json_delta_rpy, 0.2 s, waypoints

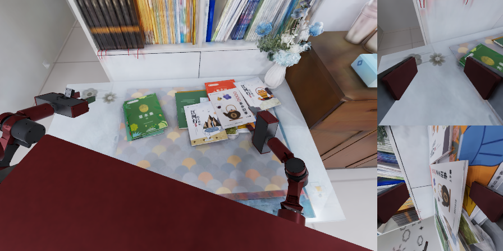R 614 -91 69, 78 51 -36, -30 -19 -93, 91. L 430 607 143, 85 3 -53, 4 -100 0, 69. Base. Head 19 57. Camera 91 18 725, 51 18 -84, 33 -94 0

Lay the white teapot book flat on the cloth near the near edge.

{"right": {"position": {"x": 11.6, "y": 7.7, "z": 0.2}, "rotation": {"roll": -0.2, "pitch": -0.1, "yaw": 0.1}, "grip": 1.00}, "left": {"position": {"x": -0.1, "y": 0.1, "z": 0.0}, "grip": 0.76}, "head": {"pan": 0.0, "tilt": -0.1}}
